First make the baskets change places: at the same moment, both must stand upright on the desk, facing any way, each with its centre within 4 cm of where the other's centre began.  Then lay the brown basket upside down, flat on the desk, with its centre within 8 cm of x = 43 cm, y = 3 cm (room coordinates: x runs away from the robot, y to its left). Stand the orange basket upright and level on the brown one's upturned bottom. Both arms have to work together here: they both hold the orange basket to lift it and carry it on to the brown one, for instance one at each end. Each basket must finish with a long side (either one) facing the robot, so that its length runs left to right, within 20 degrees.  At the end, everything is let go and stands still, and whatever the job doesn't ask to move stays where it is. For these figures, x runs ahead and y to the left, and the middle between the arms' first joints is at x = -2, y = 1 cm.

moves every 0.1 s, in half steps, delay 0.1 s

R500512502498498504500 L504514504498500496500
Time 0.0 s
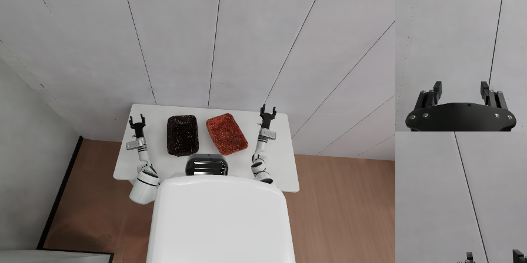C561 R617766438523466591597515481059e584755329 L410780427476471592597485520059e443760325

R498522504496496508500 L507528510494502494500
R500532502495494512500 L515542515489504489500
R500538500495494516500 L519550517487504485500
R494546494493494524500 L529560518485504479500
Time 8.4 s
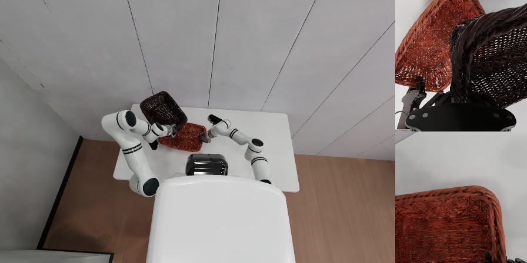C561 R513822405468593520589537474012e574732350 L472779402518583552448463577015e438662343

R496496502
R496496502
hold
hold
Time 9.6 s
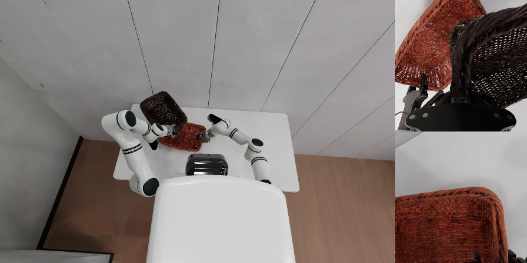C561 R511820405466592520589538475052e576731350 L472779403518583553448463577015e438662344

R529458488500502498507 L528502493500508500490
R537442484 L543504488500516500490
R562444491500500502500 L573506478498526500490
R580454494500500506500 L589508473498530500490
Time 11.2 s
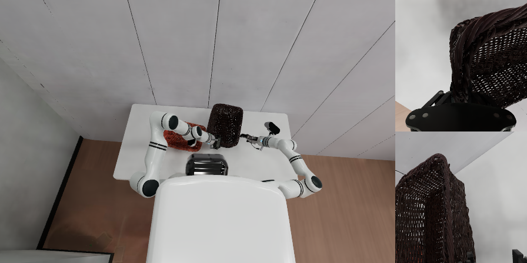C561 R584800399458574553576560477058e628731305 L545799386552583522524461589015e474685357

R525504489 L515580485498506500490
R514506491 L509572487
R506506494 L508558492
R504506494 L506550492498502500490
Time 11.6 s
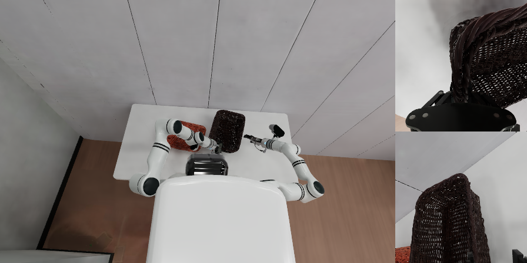C561 R587800398459573555576561477058e629732300 L547812385552583520527462588015e476698359

R504506494 L506536492
R502506494 L503528490
R502506494 L504516492
R502506494 L502506494
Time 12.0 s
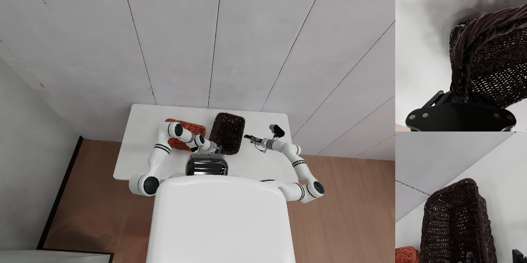C561 R587800398459573554576560476058e629732300 L548819384552583520527462588015e477704359

R502504496 L502502496
L502502496
L500502496
L500502494
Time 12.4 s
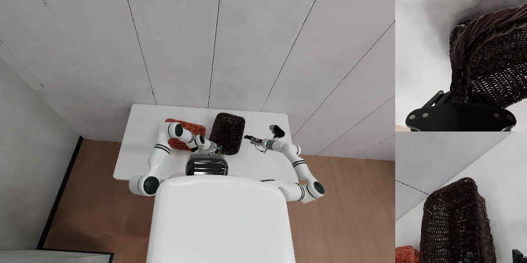C561 R587800397459573554576560476058e629732300 L548819385552583520527462588015e477705359

L500502494
L500502496
hold
hold
hold
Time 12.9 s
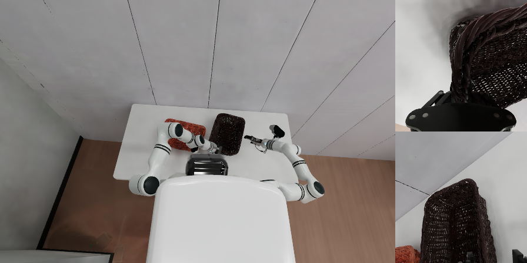C561 R588800397459573554576560476058e629732300 L548819384552583519528462588015e477705359

hold
L500498500500502500540
L500498500500502500540
L492488498498500500537
L483478491498500500517
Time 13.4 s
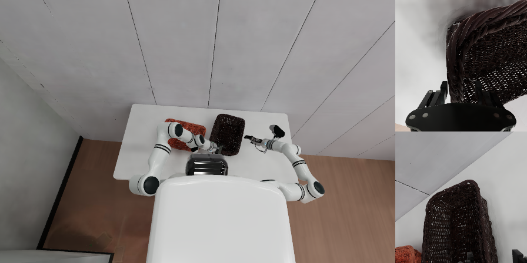C561 R588800397459573554576560476058e629732300 L548818384552583519528462588054e475703359

L471456490500500500505
L459442488
L444440499504508504500
L432446506504514506500
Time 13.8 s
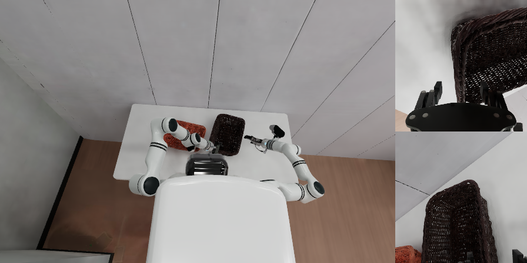C561 R588800397459573554576560476058e629732300 L540808382552583518531462587058e468694360

L415466523509524512500
L404484535513532513500
L390494544513538517500
L380496546513542519500
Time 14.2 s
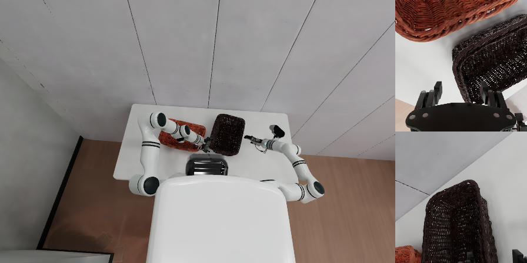C561 R588800397459573554576560476058e629732300 L521804388548587514554459574058e457687360

L378494549515544519500
L374498547515542519500
L374500547517542519500
L376502545519540517500
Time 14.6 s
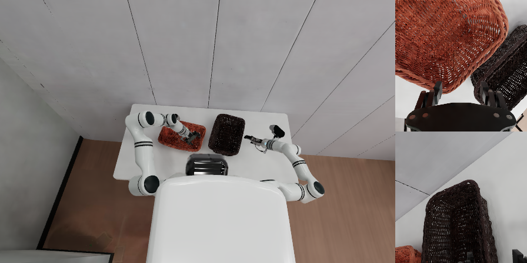C561 R588800397459573554576560476058e629732300 L497802398539591511580460544058e445686359

L376504543521538517500
L372508541521538517500
L374510541523538517500
L372512539525536517500
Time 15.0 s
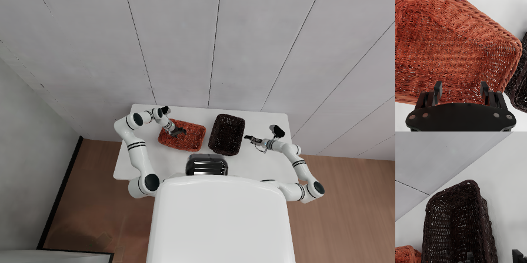C561 R588800397459573554576560476058e629732300 L476803406533593515593465514058e435689357

L384514532525532513500
L391516530525526511500
L409518521520520507500
L423516514516516505500
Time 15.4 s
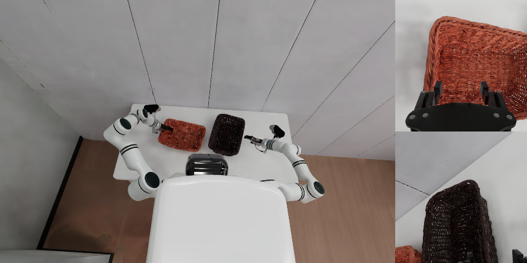C561 R588800397459573554576560476058e629732300 L453805415530591528595475481058e422695352

L444514507510510503500
L460512502506506504500
L482506497
L492504494
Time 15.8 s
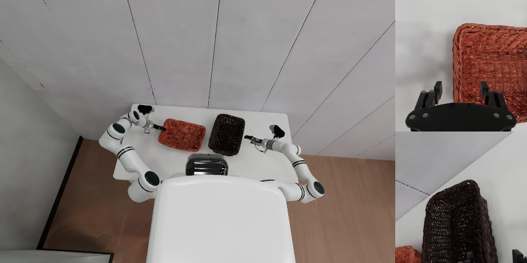C561 R588800397459573554576560476058e629732300 L445807417530590532594478474058e417698349

L498502496
L500504496
L500504496
L502504494
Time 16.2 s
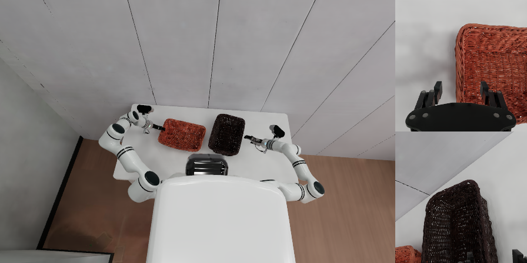C561 R588800397459573554576560476058e629732300 L444806418529590532594479474058e417698349

L502502494
L500502496
hold
hold
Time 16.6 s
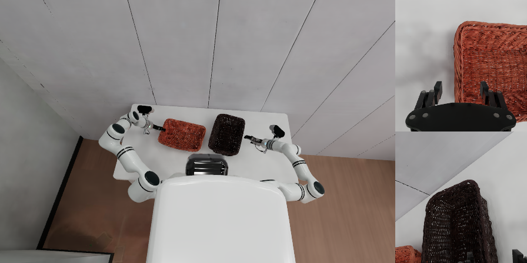C561 R588800397459573554576560476058e629732300 L445807417530590531594478474058e417699349

hold
hold
R494510506 L500512502
R491518513 L500524506
R479532525 L509542510
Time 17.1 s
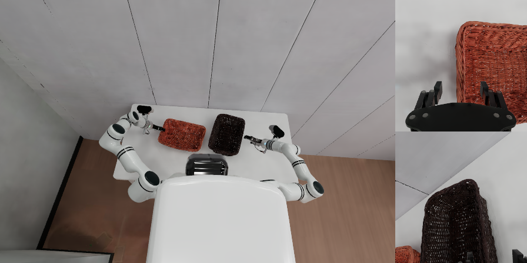C561 R587802398459574554576560476058e628733301 L444808417529590532594479474058e417700349

R474542535 L517554511
R466546540 L521556511
R466546542 L521550509
R468540536 L516536507
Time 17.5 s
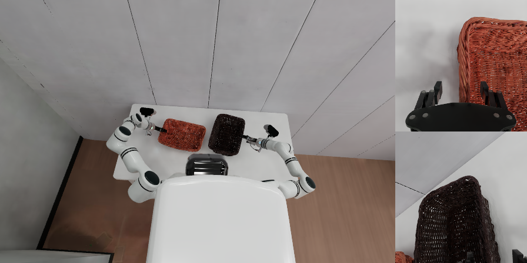C561 R582812405459574554576560476058e623739308 L446819421529590532594479474058e421710352

R472532530 L514526503
R481522523 L510512503
R485516517 L506504500
R493506510
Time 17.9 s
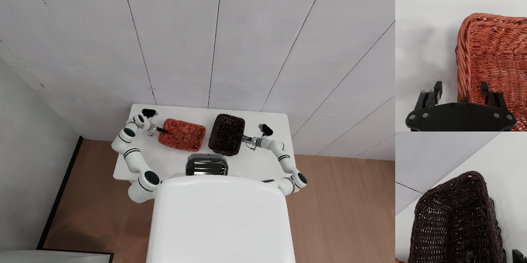C561 R579818409459574554576560476058e619742313 L447822421529590531594479474058e424714353

R496500504
hold
hold
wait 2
R500498502502498500460 L502500500502500498460
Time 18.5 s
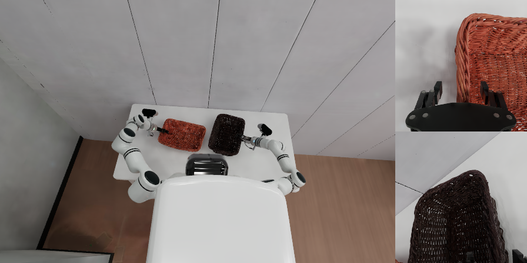C561 R578818410459574554576560476058e618743314 L448822421529590531594478474058e424714353

R500500502500498500460 L502500500502500498460
R500502500498500502460 L498500500500500500460
R498500500500500500473 L498500502500500500473
R498500500500500500485 L500500502500500500487
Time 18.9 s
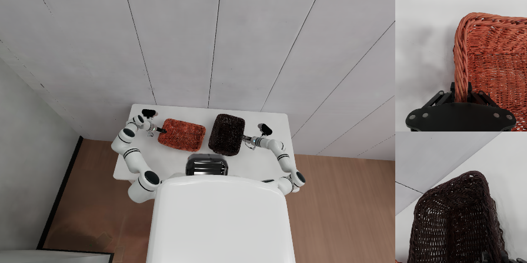C561 R578818410459574554576560476016e618743314 L448822421530590531594478474013e423715352

R498498500500498500485 L502500502500500500488
R500500500500500500485 L502500502500500500488
L502500502500500500488
R500492502500500494490 L487498489500496500490
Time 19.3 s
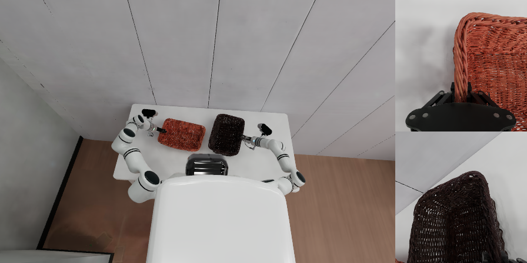C561 R578818410459574554576560477016e618743315 L448822421530590531594478474013e423714352

R500482504497500488490 L473496479500492500490
R498464508495498476490 L440496459500484500490
R497450514494498468490 L417496446500476500490
R491432519494494456490 L400498433500472502490
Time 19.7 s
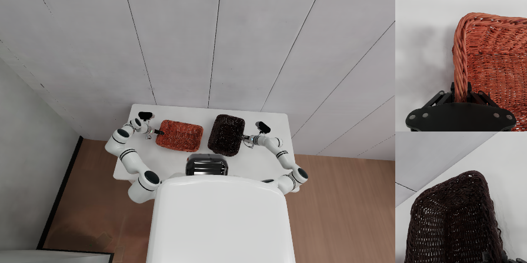C561 R577815409468581550581550471014e619737319 L442822416528590534595477481013e417710348

R485424517491494448490 L398498429500470502490
R473414515491490444490 L400498425500468502490
R465410514491488444490 L402498427500468500490
R457418512493474450490 L412500435500472500490
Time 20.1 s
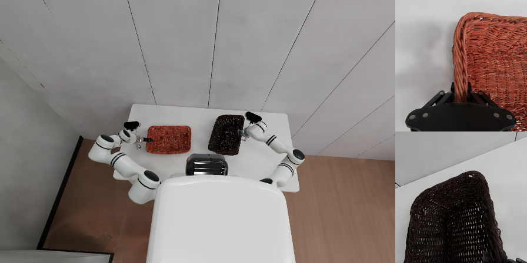C561 R574801409502592538595510471014e611723338 L422821400520590540597477503013e404704336

R452428511496460454490 L419502438498474502490
R456446506498454458490 L439504447498480500490
R456456508502448462490 L450502459500484500490
R460468508506446466490 L466504472498490500490
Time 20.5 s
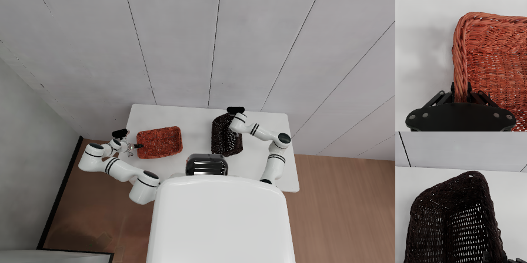C561 R567791409517591538598482499014e598714350 L410822391514590542596477515013e399702327

R462476508508444468490 L477504481498494500490
R462482510510444469490 L490500493
R463484512514442471490 L492500496
R461488514519442475490 L494498498
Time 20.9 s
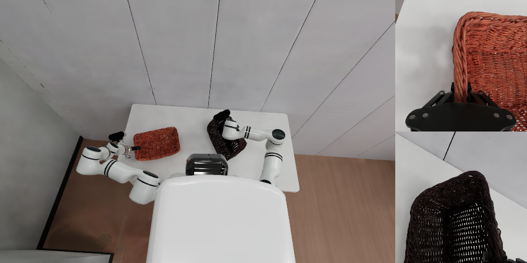C561 R558788409519583552581457540014e593711352 L407822388513590542595477519012e397702324

R463488516519442477490 L496500498
R463488520523442477490 L496500498
R463488520525444481490 L496500498
R457490520527444483490
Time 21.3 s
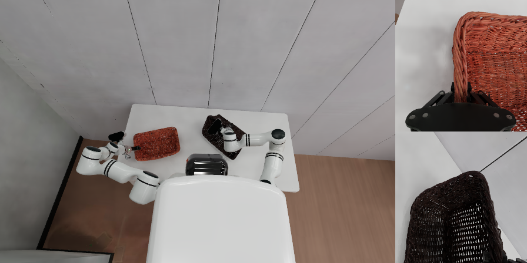C561 R550787411505573568549438562014e595711351 L407822388513590542595477519012e397702324

R457490524529444484490
R453490527531444486490
R449490529536444490490
R446492533540448492490
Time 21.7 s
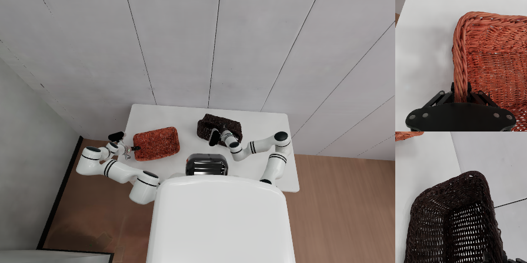C561 R539787416481557580516422560014e601714348 L407822388513590542595477519012e397702324

R446496537542452494490
R444498539540464496490
R444502535538472498490
R452508511540484500490
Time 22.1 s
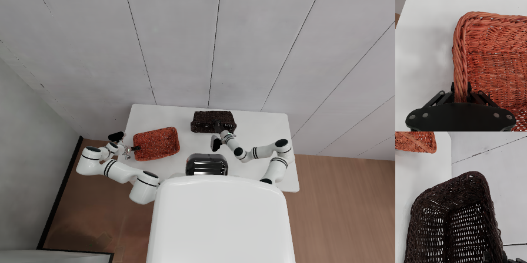C561 R530786423462537585501409541014e603724344 L407822388513590542595477519012e397702324

R467514486540492500490
R481524453538496502490
R492522434542498502490
R497524436534500502490
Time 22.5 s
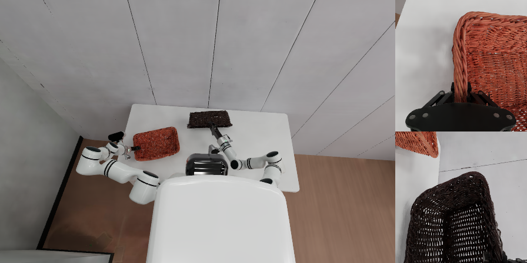C561 R526791419457513589499401514014e598742336 L407822388513590542595477519012e397702324

R493516446530500504490
R494508460524500505490
R494504468516500501490
R493496482510500501490
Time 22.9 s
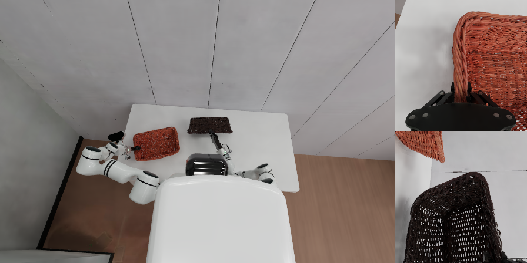C561 R526796409457496590500400495014e590755327 L407822388513590542595477519012e397702324

R498492494
R498490498
R498490498
R498490498
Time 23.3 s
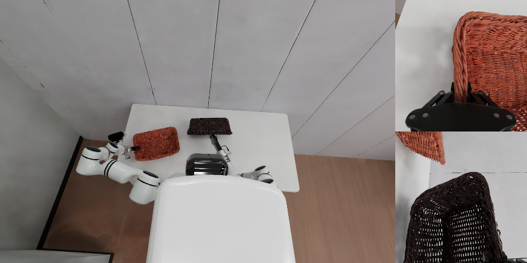C561 R526796408458495590500400494014e588757325 L407822388513590542595477519012e397702324

R498490498
R498494498
R498496500
hold
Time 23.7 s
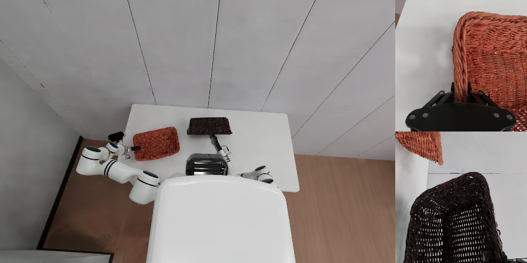C561 R525795408457493590500400493014e588757325 L407822388513590542595477519012e397702324

hold
R499502490498498500540
R501506482496498500540
R504524468492500498537
R506536460490502499518
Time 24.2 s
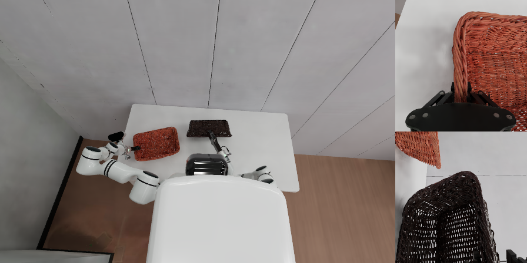C561 R525795404456494590501400494053e589757324 L407822388513590542595477519012e397702324

R506552454486500499506
R505562450482500499500
R503574452478500499500
R502582454478500499500
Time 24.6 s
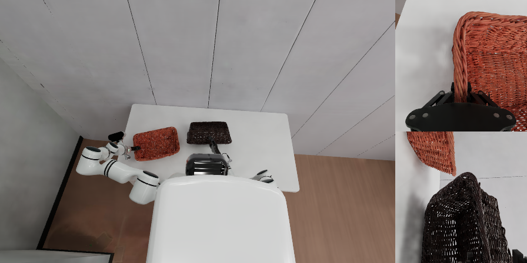C561 R526804396456502590500400502058e590759320 L407822388513590542595477519012e397702324

R502582462478502497500
R502580466480502497500
R501566474478500499500
R499554478476500499500
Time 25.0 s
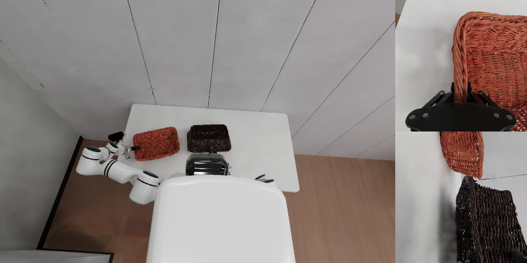C561 R526819389457514589499401515058e589761316 L407822388513590542595477519012e397702324

R501534484470500500500
R505524490462500498500
R508518492460500498500
R508518492460500496500
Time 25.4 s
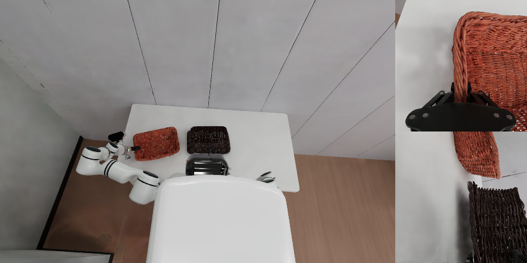C561 R526824386457534584499407537059e596757319 L407822388513590542595477519012e397702324

R505514484466498498500
R505510476472498499500e531470518
R503510478478498499500e521480509
R501508482482500501500
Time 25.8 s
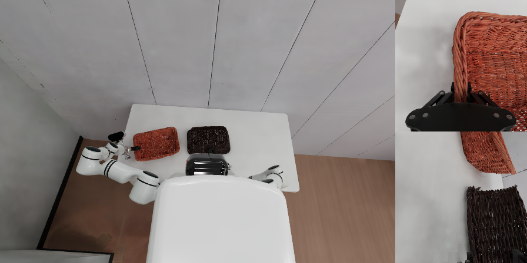C561 R526826383458552574498417556059e603750324 L407822388513590542595477519012e397702324

R501508488490500501500
R500506492
R498506492
R498506492
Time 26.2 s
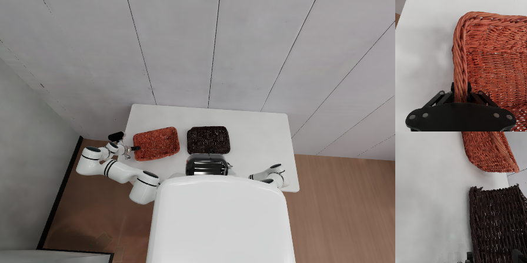C561 R527826382458554573498419559059e604749325 L407822388513590542595477519012e397702324

R498506492
R498506492
R498506494
R500504496
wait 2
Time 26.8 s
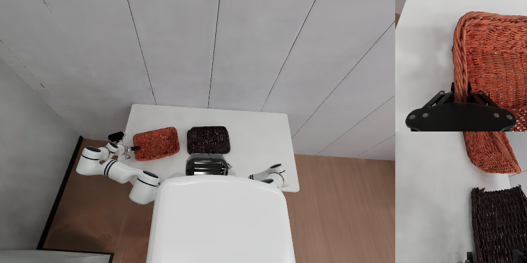C561 R526826381457555572498420560059e605748325 L407822388513590542595477519012e397702324

hold
R498494502494500504500
R494486502490502509500
R489470511485504517500
R483464511477504523500
R477454517470508532500
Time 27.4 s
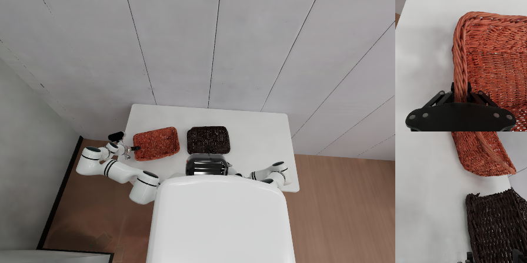C561 R524823382453558567507427568059e607745327 L407822388513590542595477519012e397702324

R473448517464512536500
R465446518460514536500
R459448518458518536500
R451452521458524534500
